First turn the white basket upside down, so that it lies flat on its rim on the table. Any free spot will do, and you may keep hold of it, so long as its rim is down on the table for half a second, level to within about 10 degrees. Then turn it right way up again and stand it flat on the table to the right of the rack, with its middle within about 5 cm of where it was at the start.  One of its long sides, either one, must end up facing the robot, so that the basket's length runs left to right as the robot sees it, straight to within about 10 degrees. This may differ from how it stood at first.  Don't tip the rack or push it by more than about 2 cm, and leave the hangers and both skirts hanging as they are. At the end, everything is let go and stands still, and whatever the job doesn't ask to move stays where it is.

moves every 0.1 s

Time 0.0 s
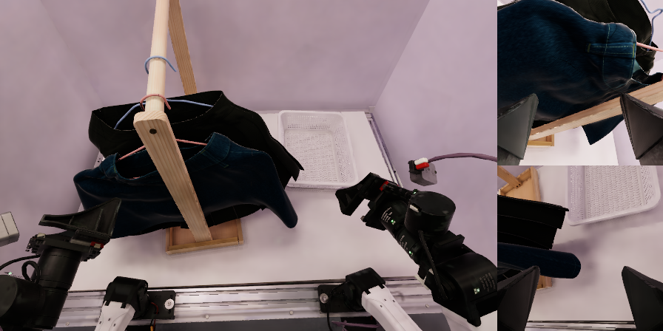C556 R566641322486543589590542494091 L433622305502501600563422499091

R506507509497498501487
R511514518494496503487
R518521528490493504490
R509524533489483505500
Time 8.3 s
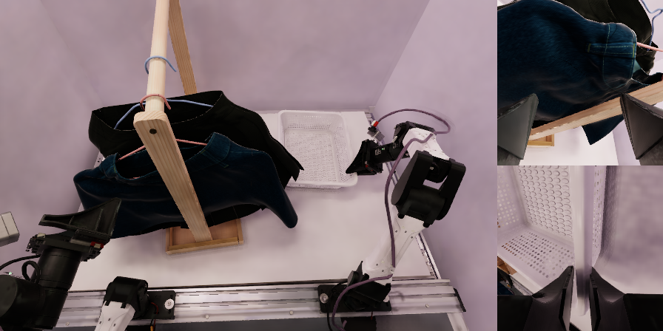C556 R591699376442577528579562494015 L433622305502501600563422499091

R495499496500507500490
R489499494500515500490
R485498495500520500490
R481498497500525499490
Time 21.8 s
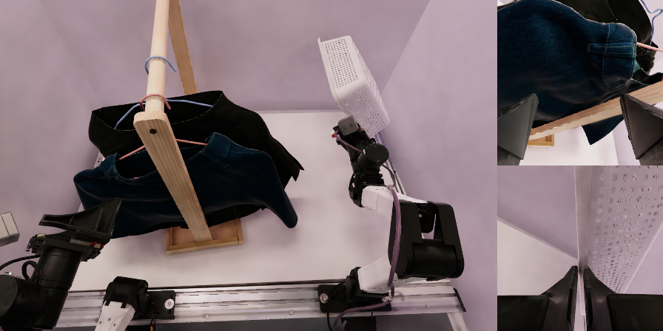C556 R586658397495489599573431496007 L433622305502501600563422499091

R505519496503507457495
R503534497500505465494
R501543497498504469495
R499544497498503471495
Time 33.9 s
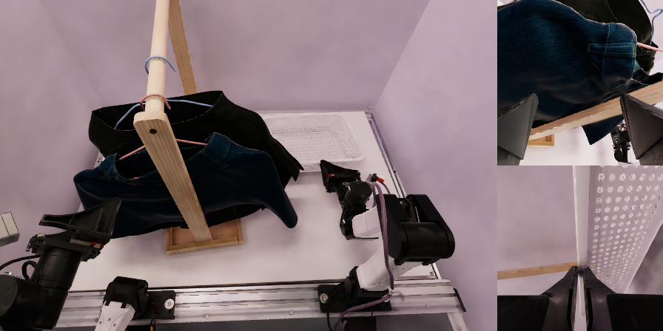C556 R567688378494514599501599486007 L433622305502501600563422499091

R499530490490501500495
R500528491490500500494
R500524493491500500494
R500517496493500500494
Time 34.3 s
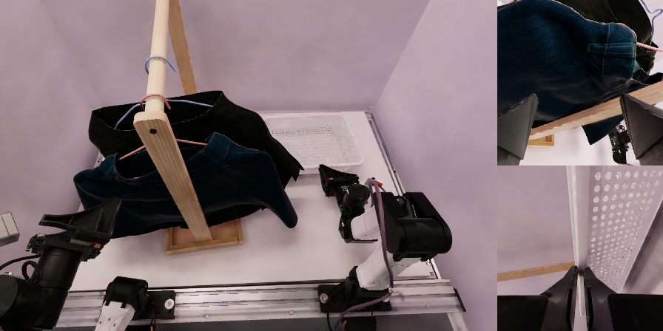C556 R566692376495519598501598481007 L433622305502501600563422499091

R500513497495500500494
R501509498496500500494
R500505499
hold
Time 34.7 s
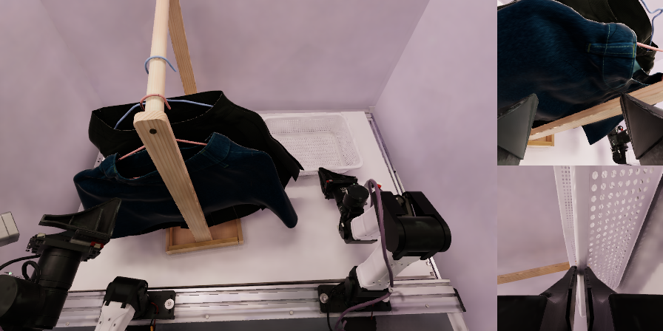C556 R566695375495523597501597477008 L433622305502501600563422499091

hold
R500498501
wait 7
R500498501500500500533
R500498500500500500533
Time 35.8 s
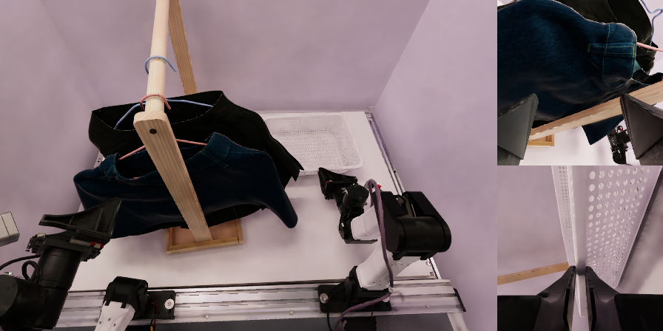C556 R566697375495526596501596474024 L433622305502501600563422499091

R500498501501500500529
R500486504507500500500
R500484504507500500500
R500484504507500500500
R500485504507500500500
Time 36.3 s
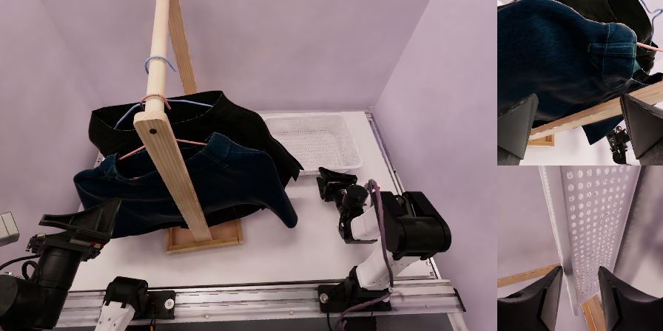C556 R566699374495529596501596471040 L433622305502501600563422499091

R502484499506500500507
R503485493504500500507
R505487482500500500505
R507489473497500500500
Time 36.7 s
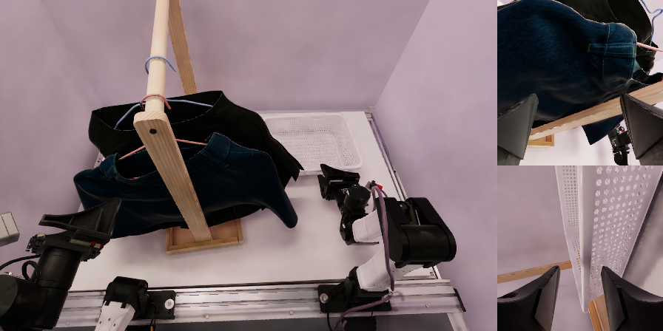C556 R567692373495523597501597477046 L433622305502501600563422499091

R514485473491500500500
R518483478486500499500
R517482488483499499500
R514484499482498499500
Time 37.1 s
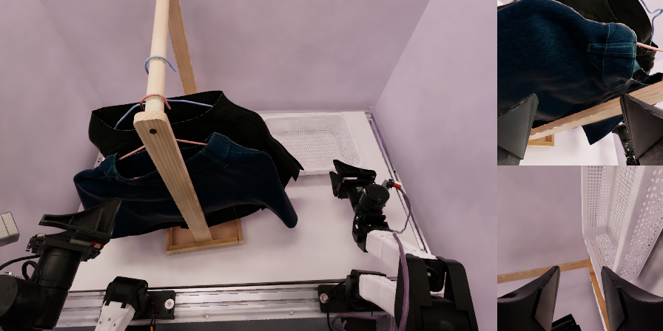C556 R573677368497521598501598479046 L433622305502501600563422499091

R507503501481497500500
R502520497482497500500
R498526493486497500500
R499518495491498500500
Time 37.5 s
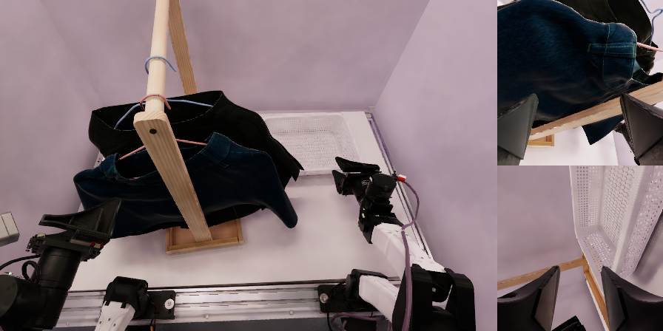C556 R574678369495533594501595467046 L433622305502501600563422499091

R500509497495499500500
R501506499496499499500
R501504500
hold
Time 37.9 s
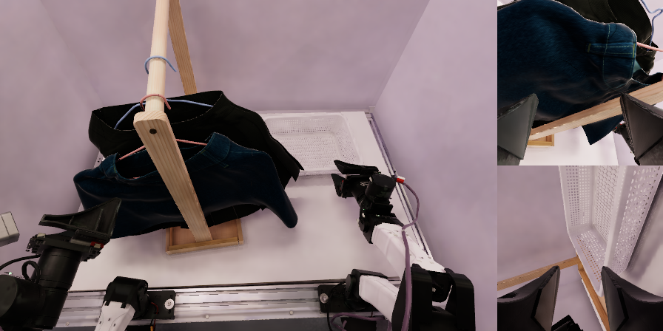C556 R574681368495537593501593463046 L433622305502501600563422499091

R501498502
R501497502
R501498501
hold
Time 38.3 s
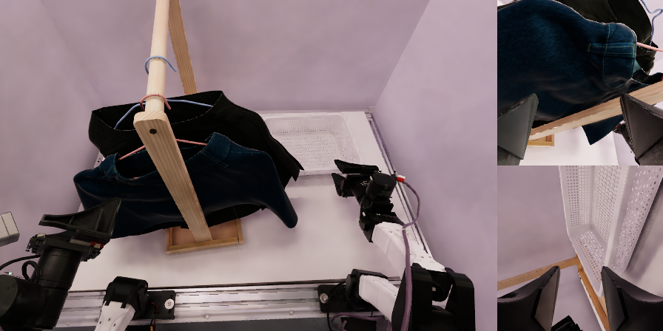C556 R574681368495537593502593463046 L433622305502501600563422499091

hold
hold
hold
hold
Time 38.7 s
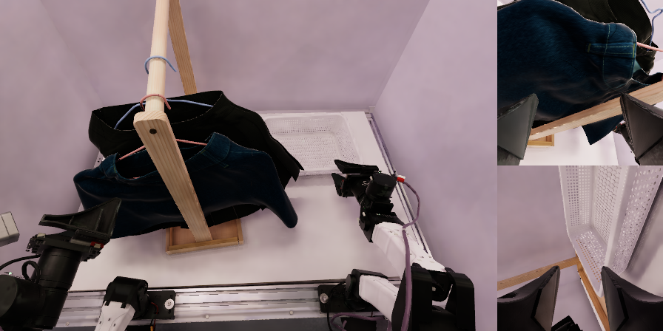C556 R574681368495537593502593463046 L433622305502501600563422499091

hold
hold
hold
hold
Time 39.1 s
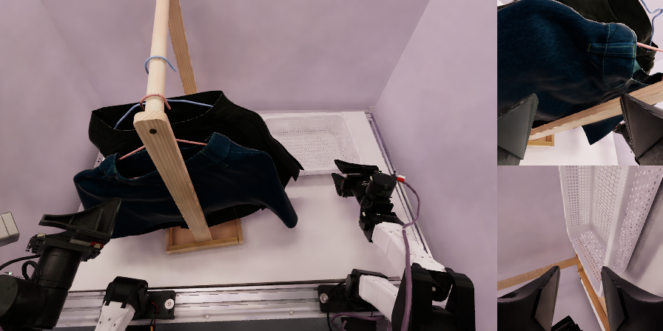C556 R574681368495537593502593463046 L433622305502501600563422499091

hold
hold
hold
hold
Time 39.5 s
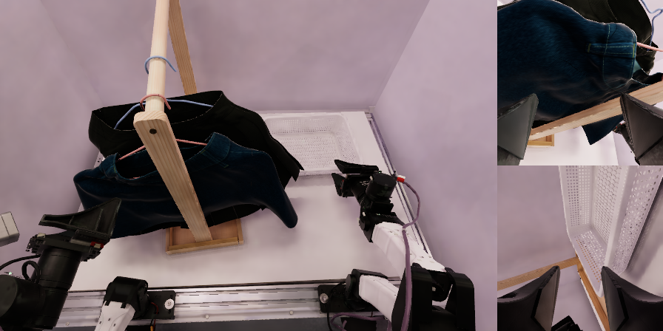C556 R574681368495537593502593463046 L433622305502501600563422499091

done
